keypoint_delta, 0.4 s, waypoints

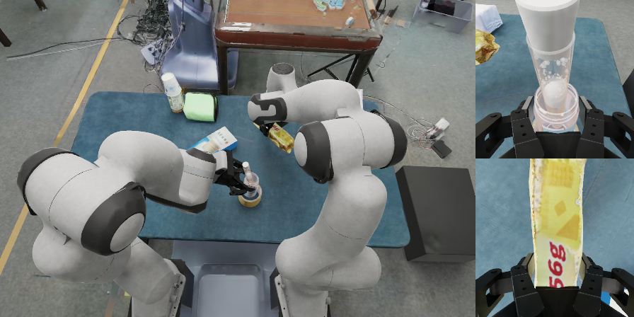R 145 982 712, 0 100 0, -75 0 -66, 52. L 49 950 461, 80 59 7, 8 1 -100, 51. Camera 1107, 0 86 50, 100 -1 0

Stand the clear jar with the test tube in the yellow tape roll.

R500500500497500497504500503 L508507505498501509500501489
